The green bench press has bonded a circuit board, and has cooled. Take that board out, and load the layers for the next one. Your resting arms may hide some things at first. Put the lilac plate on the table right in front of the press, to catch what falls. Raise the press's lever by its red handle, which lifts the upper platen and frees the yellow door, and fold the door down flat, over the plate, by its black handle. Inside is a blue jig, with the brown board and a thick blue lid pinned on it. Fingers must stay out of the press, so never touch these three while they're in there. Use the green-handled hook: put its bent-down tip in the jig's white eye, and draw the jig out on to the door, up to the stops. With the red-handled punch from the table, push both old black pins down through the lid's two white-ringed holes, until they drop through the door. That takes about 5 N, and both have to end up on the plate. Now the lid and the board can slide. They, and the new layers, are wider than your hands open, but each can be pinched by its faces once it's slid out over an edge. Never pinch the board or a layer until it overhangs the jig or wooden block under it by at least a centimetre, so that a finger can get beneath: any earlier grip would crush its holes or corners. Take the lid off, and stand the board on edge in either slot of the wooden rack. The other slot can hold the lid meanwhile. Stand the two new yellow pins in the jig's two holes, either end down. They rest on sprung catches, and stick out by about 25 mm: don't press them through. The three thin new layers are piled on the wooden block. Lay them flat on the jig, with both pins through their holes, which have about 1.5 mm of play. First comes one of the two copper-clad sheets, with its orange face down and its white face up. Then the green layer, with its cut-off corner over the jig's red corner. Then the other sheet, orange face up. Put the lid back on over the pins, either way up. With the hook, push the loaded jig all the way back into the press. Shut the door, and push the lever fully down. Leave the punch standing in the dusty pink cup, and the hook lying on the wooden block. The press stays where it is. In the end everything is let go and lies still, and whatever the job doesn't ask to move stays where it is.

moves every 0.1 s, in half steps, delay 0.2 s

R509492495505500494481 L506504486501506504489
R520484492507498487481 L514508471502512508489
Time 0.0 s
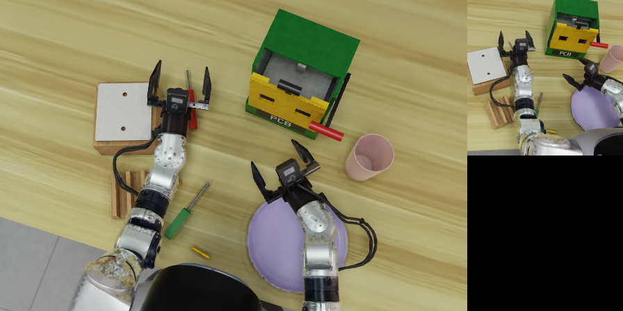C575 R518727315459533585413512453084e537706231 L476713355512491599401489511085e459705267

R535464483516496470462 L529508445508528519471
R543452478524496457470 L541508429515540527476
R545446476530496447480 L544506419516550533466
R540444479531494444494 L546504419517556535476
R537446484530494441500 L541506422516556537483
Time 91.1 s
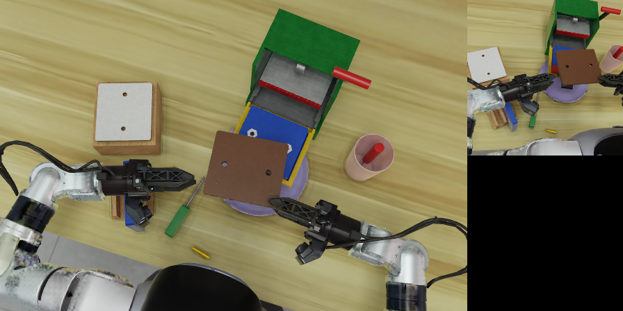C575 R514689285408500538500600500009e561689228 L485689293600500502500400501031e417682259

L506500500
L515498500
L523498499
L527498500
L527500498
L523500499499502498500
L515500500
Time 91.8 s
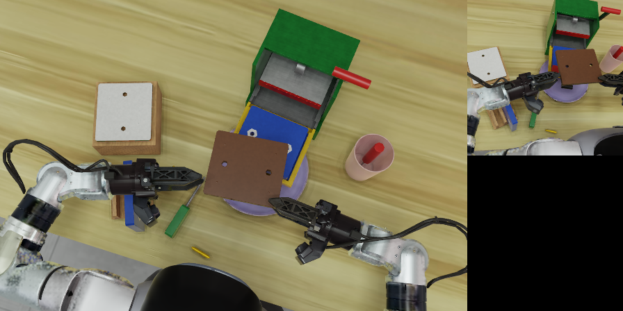C575 R514689285408500539500600500009e561689228 L488689293600500502500400500031e418683260

L513500500
L515500500
L518498499
L518498497
L512500498
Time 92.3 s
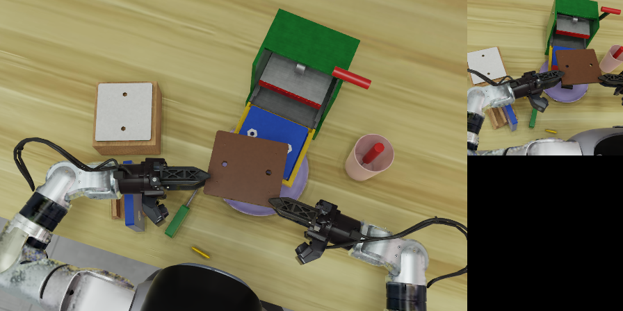C575 R514689285408500539500600500009e561689228 L492689293600500501500400500031e419684261

L506500498
hold
hold
L502500499500502500470
L502500499500502500470
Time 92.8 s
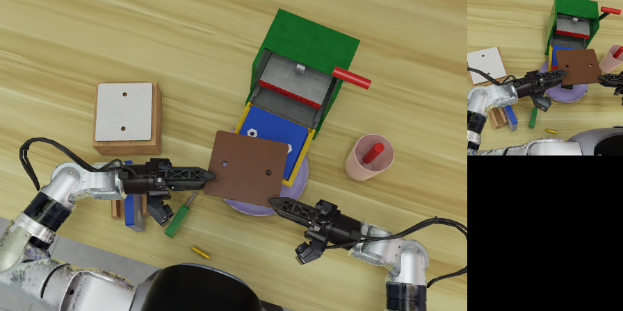C575 R514689285408500539500600500009e561689228 L493689293600500501500400500031e420685262

L502500499500502500484
L500500500500500500492
L500500500500500500492
L500500500500500500492
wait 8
R500500500500500500521
R500500500500500500521
R500502500500500500515
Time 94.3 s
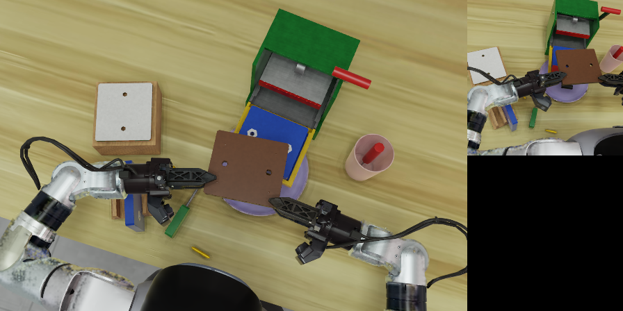C575 R514689285408500539500600500011e561689228 L494689293600500501500400500009e420685262

R500502500
L495498504
L489498505
L474500512
L462498518
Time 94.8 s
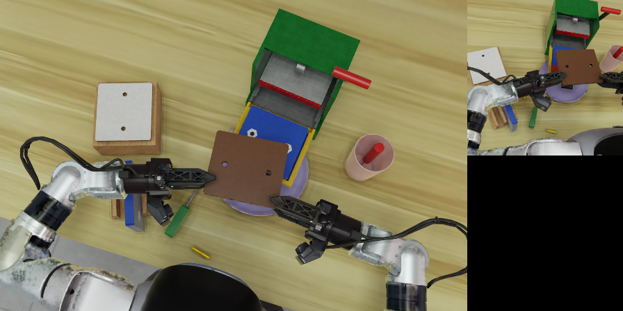C575 R514689285408499539499600501028e561689228 L493689293600500501500400501009e420685262

L451492526486494488492
L448486529470490476492
L443482526456480466492
L441482520451476463492
R511506501500506500500 L436486511453470462492
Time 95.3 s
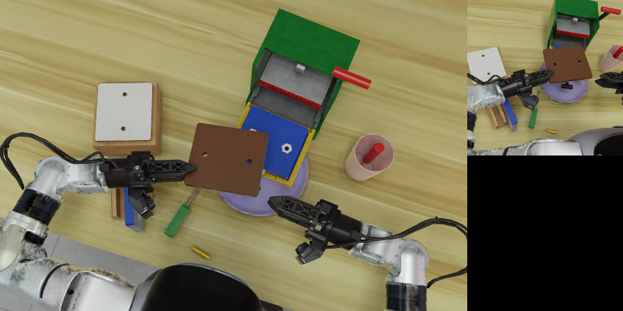C575 R514689285408499539499600501028e561689228 L484689297600492505491401512009e418683261

R520508502500512500500 L435484507455464462492
R539514505501530502500e498502454 L433488500460460464492
R552520507501544502500 L436486495464458465492
R564524503504554499500 L436490490467456466492
R570522502507558496500 L437494486467454468492
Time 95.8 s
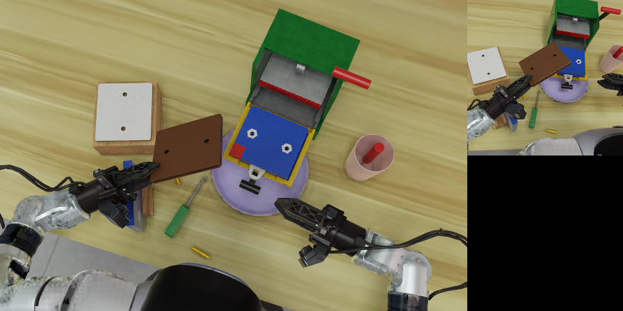C575 R520693284415500552498600498028e560690221 L468689298587474542456420541009e415681246

R583522491507560496500 L437500480467452468492
R595520481505562494500 L440506475467452468492
R565508486505540494500 L443512472469454468492
R530496497505518496500 L446518468469454468492
R507492502 L451526465467454468492
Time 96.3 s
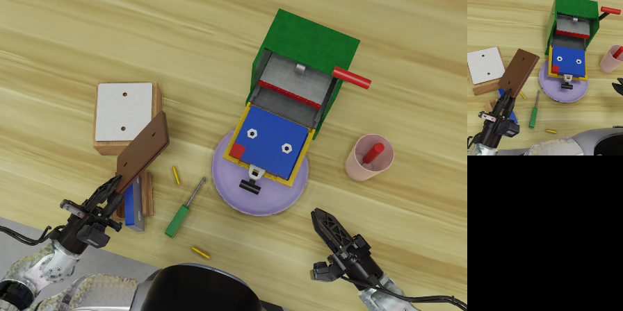C575 R535699282442500581498600498028e554692206 L455691293560472575427443537009e415677230

L456532459465456467492
L464538457464458465492
L469542455463458463492
L480548456460460464492
L491552457455462464492
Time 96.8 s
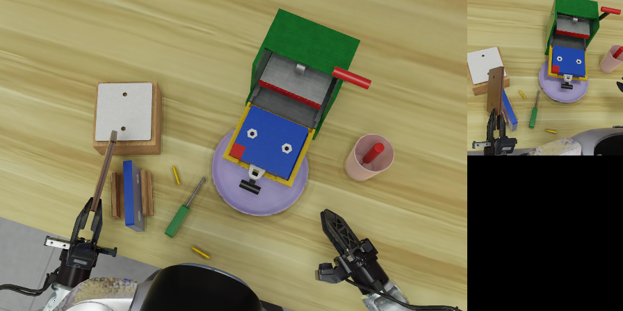C575 R537698282445499584499600501028e553692204 L443697286522484596406470516009e421674217

L507558462451466465492
L520560469451468463492
L534550494465480473492
L543538516476492484492
L536520514489500493492
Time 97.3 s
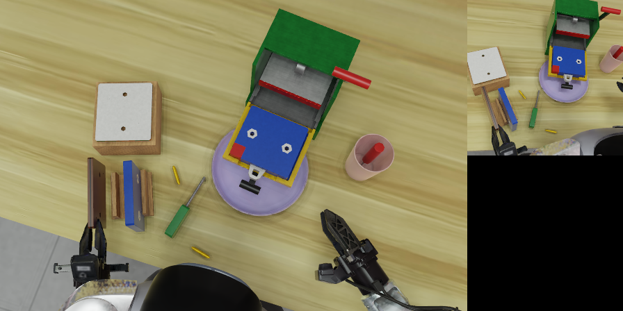C575 R537698282446499584499600501028e553692203 L441709279492513599400496492009e426672210

L521510502492502496492
L512502492
L513498494
L513498494
L510498493
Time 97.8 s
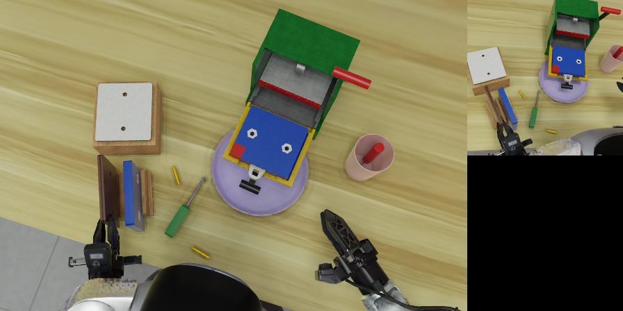C575 R537698282446499584499600501028e553692203 L444713282489520597401500489009e427676210

L509498495
L508496498
L504496499
hold
hold
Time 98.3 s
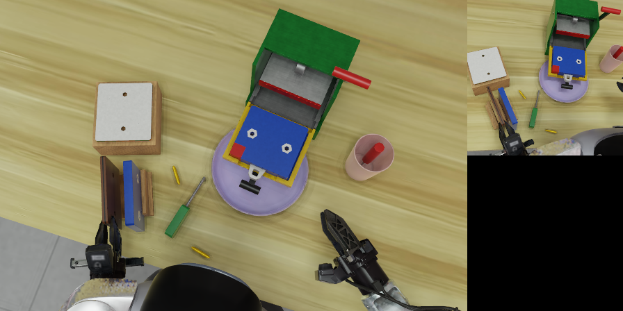C575 R537698282446499584499600501028e553692203 L446712281490521597401501490009e427675210

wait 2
L502506499
L503510497499502503492
L503510497
L502506499
L500504500
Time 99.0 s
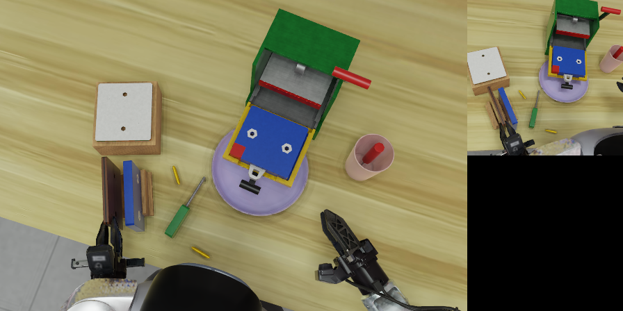C575 R537698282446499584499600501028e553692203 L446713281490521597400500490009e428676210

L500506500
L500512500
L500516500
L500514500
L500514500
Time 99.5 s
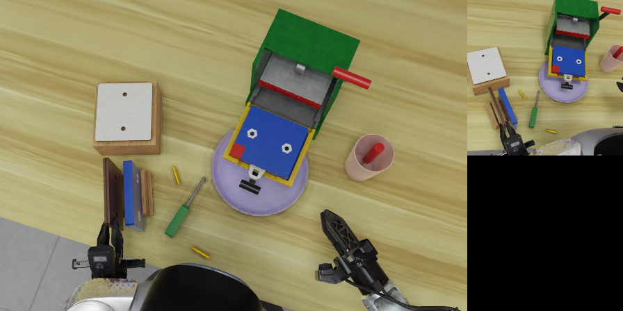C575 R537698282446499584499600501028e553692203 L446714281491521597400500491009e428676210

L500516500
L500514500
L497516499
L498518501
L498516501
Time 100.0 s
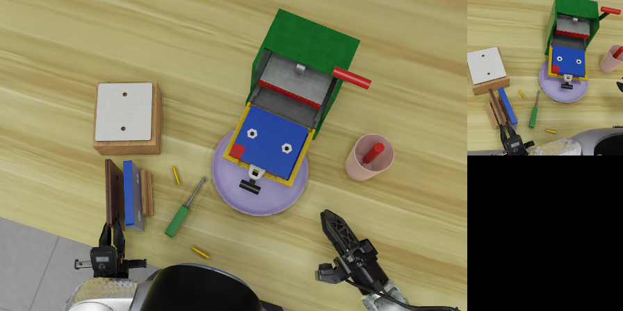C575 R537698282446499584499600501028e553692203 L446717281491521597400500491009e428678211

L497518499
L497518499
L500516500
L500518500
L497518499
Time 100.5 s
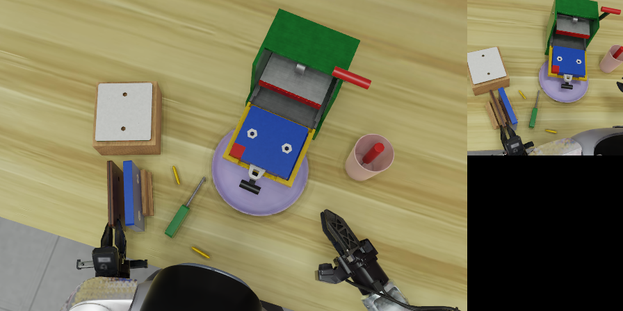C575 R537698282446499584499600501028e553692203 L446720281491521597400499491009e429681211

L497518499
L497512499
L498506501
L498504501
L498504501
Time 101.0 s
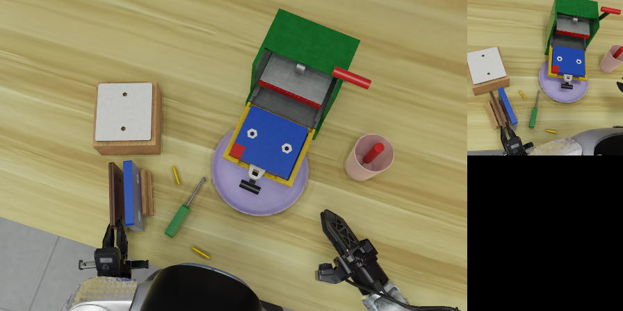C575 R537698282446499584499600501028e553692203 L446722281491521597400499491009e430682212

hold
hold
hold
L500502500500500500514
L500502500500500500510
L499502498500500500506
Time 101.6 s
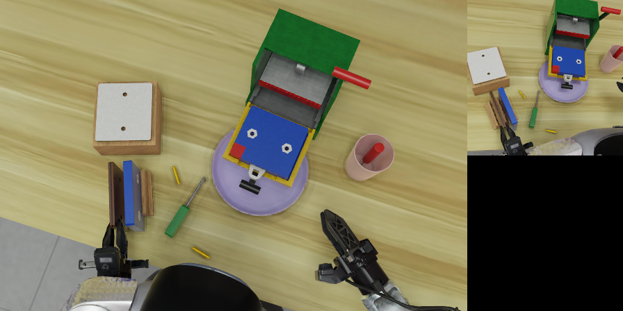C575 R537698282446499584499600501028e553692203 L446722281491521597400500491010e430682212

hold
L500500494
L500498487
L502494472
L507492460
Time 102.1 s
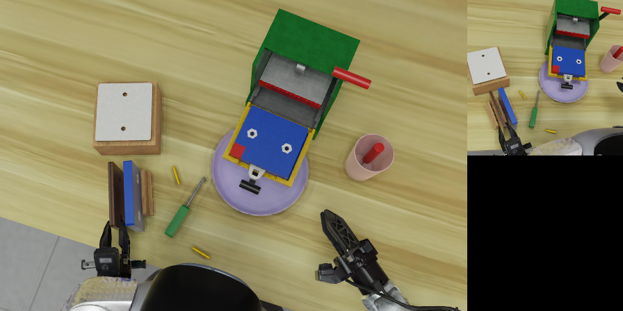C575 R537698282446499584499600501028e553692203 L446722281491521597400500490019e430682211

L510484459499504503500
L512476465497506503500
L521458487494512506500
L530442510495518510500
L549430529498530515500
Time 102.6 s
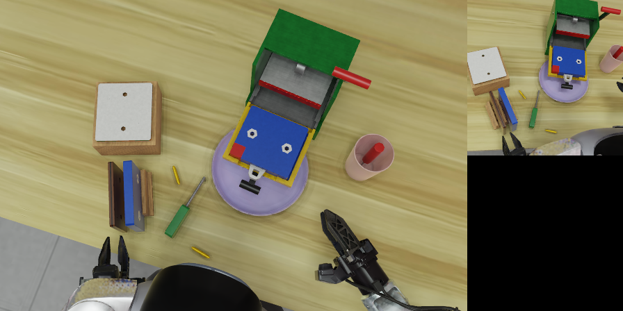C575 R537698282446499584499600501028e553692203 L447718273493523597400498493019e430676208

L562424539505538517500
L574428544518546524500
L581434544525550528500
L581448540533548532504
L578458535536546535500
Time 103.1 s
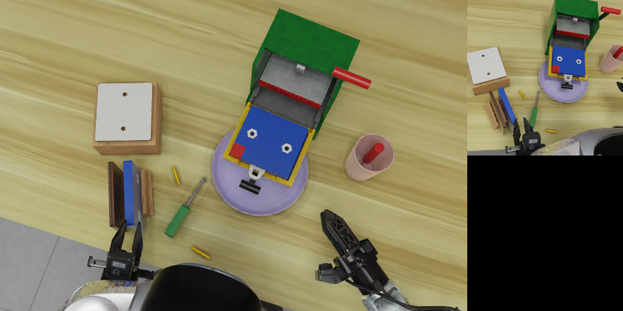C575 R537698282446499584499600501028e553692203 L459705279515520597403486518019e426670210

L572474528537542539500
L568482525538540541500
L563492522538534543500
L560498519539532544500e511554530
L553508517538528549500e515550529
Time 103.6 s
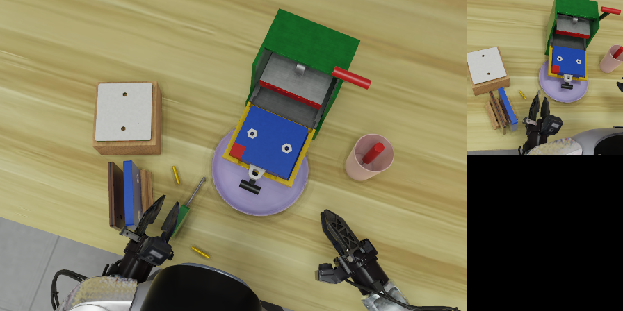C575 R537698282446499584499600501028e553692203 L476698287545502590421453540022e424681217

L550512518539524553500
L545516517538520555500
L543520518536518556500
L537526518535514558500
L531530518533512561500
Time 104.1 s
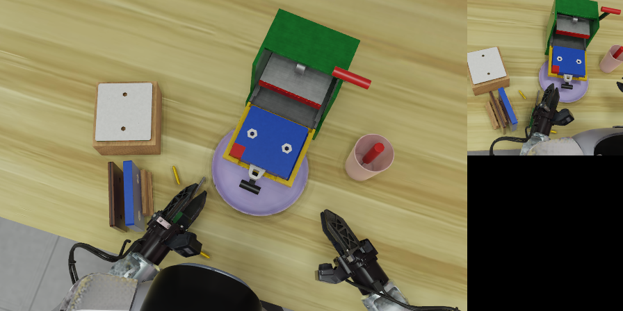C575 R537698282446499584499600501028e553692203 L488699292563497578453419535022e426691225

L522534518528508563500
L516534518524506564500
L506536519518504566500
L500538521514502567500
L493538519507502565500e512516524
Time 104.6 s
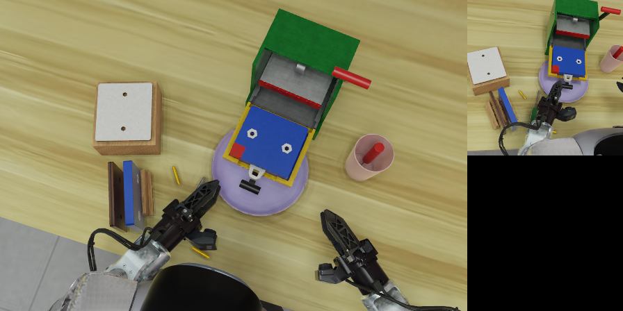C575 R537698282446499584499600501028e553692203 L494707295568513572499402519022e428697232

L489536518502500562500
L484534515499502559500
L481528519496502556500
L477532513490502555500
L474532512487502554500
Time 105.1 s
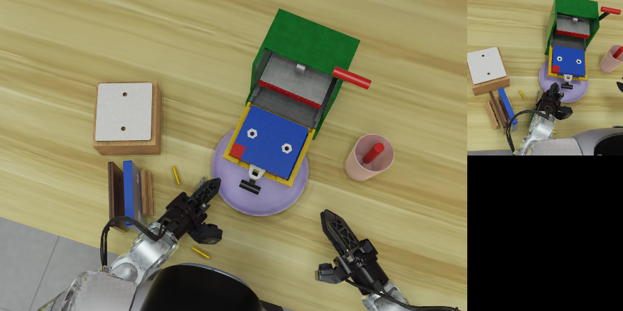C575 R537698282446499584499600501028e553692203 L492717298556544570545413518022e430700239

L466534513482504556500
L460536512475504556500
L454542512467502556500
L452542513463500555500
L450540513460502554500
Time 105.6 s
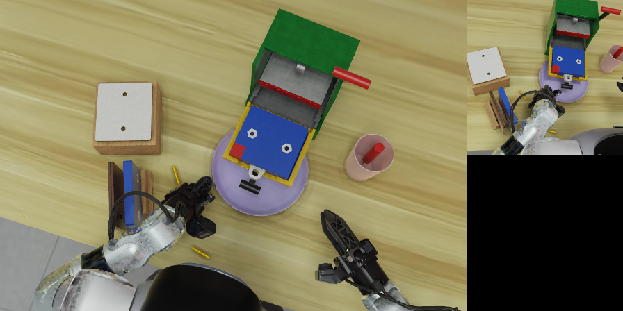C575 R537698282446499584499600501028e553692203 L486725300533573560578443527022e431701251

L447538512459502550500
L445536513458500548500
L450532513457500545500
L466522506472498530500
L486514494483496512500
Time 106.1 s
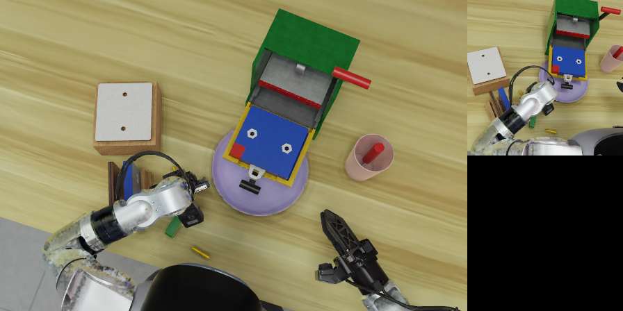C575 R537698282446499584499600501028e553692203 L475734303500594534593488534022e434697267

hold
L502492512
L503490516505496496500
L503488516505496496500
L502488514505498496500
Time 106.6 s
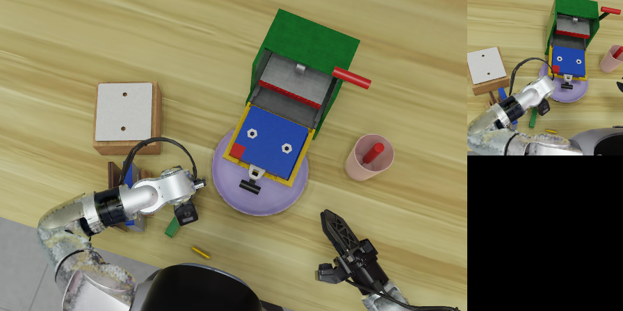C575 R537698282446499584499600501028e553692203 L472738301490597523594501535022e434692274

L503492510
L502494506
L503496503
hold
hold
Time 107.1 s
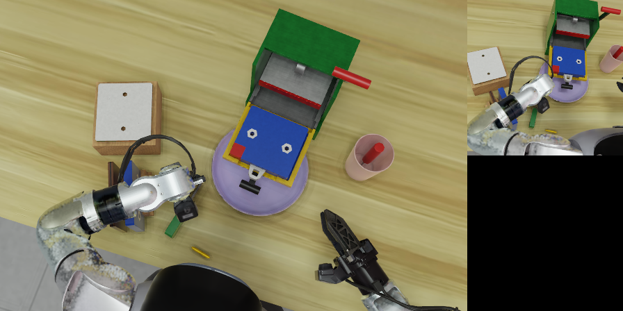C575 R537698282446499584499600501028e553692203 L472736303491597524593500536022e433691275

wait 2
L502504512502504499500
L503508524504508499500
L501516550506510498500
L500520567506512498500e509474531
L498518555504508499500e509474529
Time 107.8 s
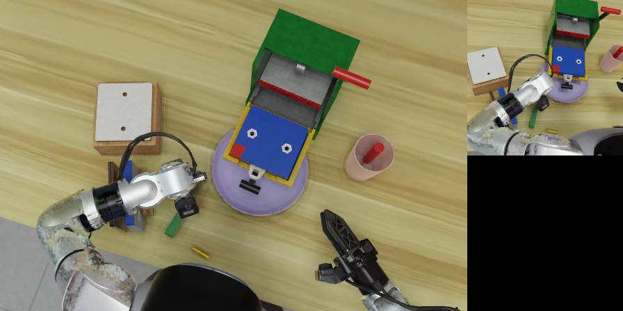C575 R537698282446499584499600501028e553692203 L473736306494596527594497533022e434690276

L496512556503502503500
L498508561504496505500
L496502562504494505500
L498502555504492507500
L501498552505492509500
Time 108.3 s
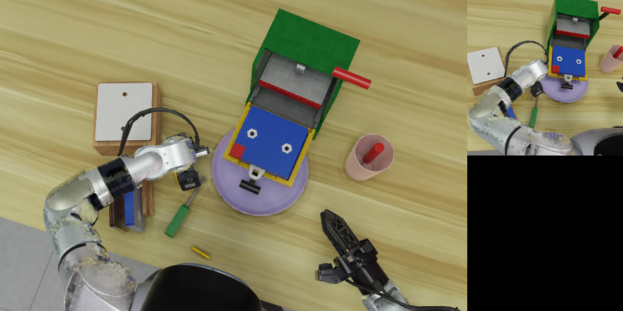C575 R537698282446499584499600501028e553692203 L475737322495594533596495529022e439686283

L503496551507492508500
L495498539507494508500
L495500531507496508500
L500500527506498506500
L502498527506498506500
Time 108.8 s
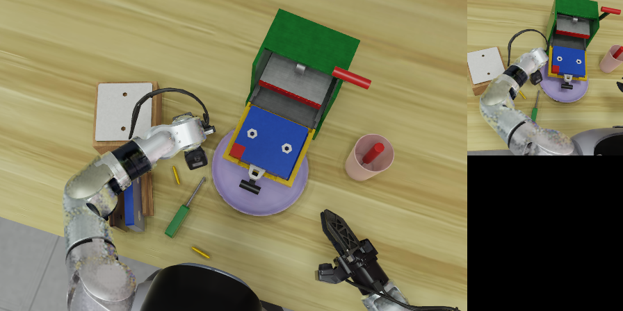C575 R537698282446499584499600501028e553692203 L476737331490593536595497533022e446684287

L501498523504498505500
L500498521504498505500
L500498521504498505500
L500498521506500505500
L498498520506500505500
